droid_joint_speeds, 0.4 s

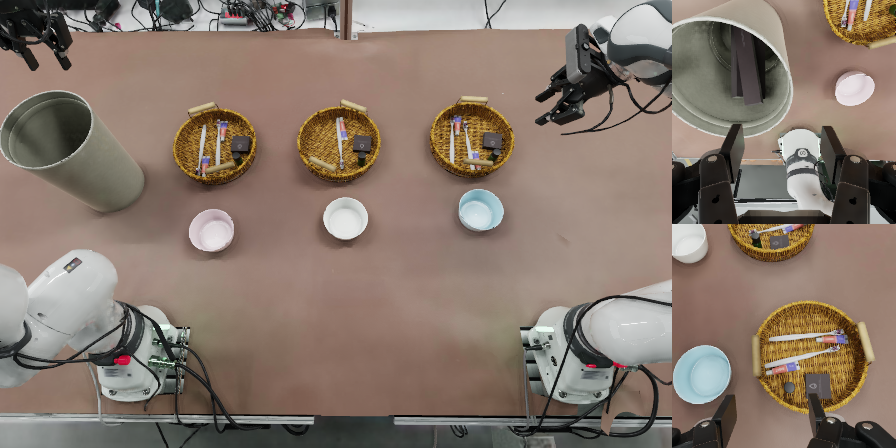R joints 17 -11 -17 -136 27 127 -96, 484 -439 271, 6 41 -91, 99 -16 0, 60. L joints 53 2 -48 -94 3 78 4, 477 599 428, -30 -1 -95, 2 -100 0, 60. Camera -93 26 1054, 35 1 -94, 0 -100 -1

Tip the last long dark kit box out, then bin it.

[0.00, 0.00, 0.00, 0.00, 0.00, 0.00, 0.00, 0.31, -0.09, -0.18, 0.01, 0.00, -0.17, 0.18, -0.05, 0.31]
